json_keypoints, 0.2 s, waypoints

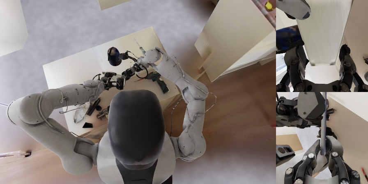R 440 53 253, -24 79 -57, 53 -38 -76, 11. L 444 125 225, 53 -37 -76, -77 15 -62, 73. Camera 43 -19 1200, 29 -2 -96, -8 -100 -1
{"right": {"points": [468.4, -42.2, 320.3, 431.8, 58.5, 264.2, 448.1, 46.7, 240.9]}, "left": {"points": [380.3, 170.0, 316.6, 408.3, 132.0, 196.9, 480.3, 118.4, 254.1]}}

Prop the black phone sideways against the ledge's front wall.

{"right": {"points": [468.5, -42.1, 320.4, 434.7, 56.5, 260.1, 445.3, 48.8, 244.9]}, "left": {"points": [380.4, 170.1, 316.6, 396.1, 134.4, 187.1, 492.4, 116.1, 263.7]}}
